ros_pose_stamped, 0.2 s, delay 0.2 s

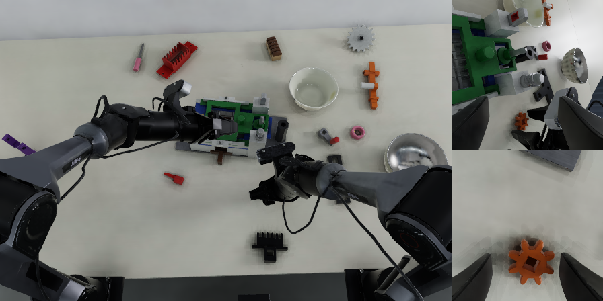R 224 -118 20, 18 4 -98, 22 -98 0, 58. L 324 16 162, 22 -80 -56, -31 -60 74, 60. Camera -17 -1 830, 40 1 -92, -2 -100 -2
right_pose: {position: {x: 0.2245, y: -0.1176, z: 0.0202}, orientation: {x: -0.990, y: -0.109, z: -0.091, w: 0.011}}
right_gripper: {position: 0.0578}
left_pose: {position: {x: 0.3245, y: 0.0156, z: 0.1622}, orientation: {x: 0.878, y: -0.089, z: 0.171, w: 0.438}}
left_gripper: {position: 0.0602}

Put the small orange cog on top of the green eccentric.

right_pose: {position: {x: 0.2215, y: -0.1223, z: 0.0150}, orientation: {x: -0.991, y: -0.106, z: -0.086, w: 0.008}}
right_gripper: {position: 0.0582}
left_pose: {position: {x: 0.3244, y: 0.0157, z: 0.1621}, orientation: {x: 0.878, y: -0.089, z: 0.171, w: 0.438}}
left_gripper: {position: 0.0599}
